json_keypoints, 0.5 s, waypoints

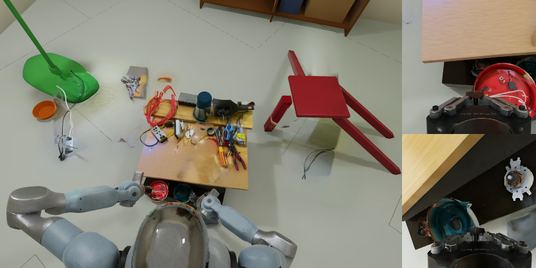R 366 9 93, 32 39 -86, -55 -66 -50, 3. L 377 232 227, 34 -6 -94, -17 -99 0, 2. Camera 2 -42 1514, 49 0 -87, 5 -100 2
{"right": {"points": [327.8, -38.0, 196.9, 372.6, 16.3, 99.0, 360.1, 1.3, 87.6]}, "left": {"points": [335.8, 239.8, 339.9, 375.1, 221.5, 227.4, 378.8, 243.4, 227.3]}}

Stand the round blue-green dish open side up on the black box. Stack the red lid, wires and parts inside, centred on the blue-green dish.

{"right": {"points": [345.5, -40.6, 153.0, 390.0, 12.2, 54.4, 379.0, -1.1, 44.3]}, "left": {"points": [335.8, 245.4, 316.0, 374.9, 228.6, 203.3, 378.5, 248.3, 203.4]}}
